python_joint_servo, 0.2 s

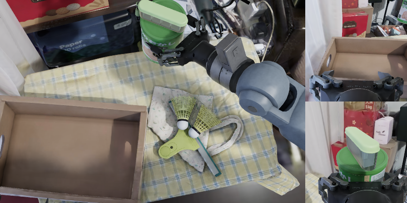R joints -28 48 -13 109 58 -35 16, 602 -47 215, 76 49 -43, 54 -84 -1, 98. L joints 108 -80 -73 -135 -14 34 44, 304 328 143, 79 -22 -58, -27 -96 1, 103. Camera 172 68 1098, 29 -6 -96, -22 -98 0
right.servo_j([-0.490, 0.841, -0.234, 1.902, 1.016, -0.605, 0.283])
right.gripper.move(0.098)
left.servo_j([1.893, -1.389, -1.271, -2.361, -0.252, 0.600, 0.761])
left.gripper.move(0.103)

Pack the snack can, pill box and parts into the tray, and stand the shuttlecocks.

right.servo_j([-0.431, 0.834, -0.317, 1.912, 1.036, -0.590, 0.277])
right.gripper.move(0.083)
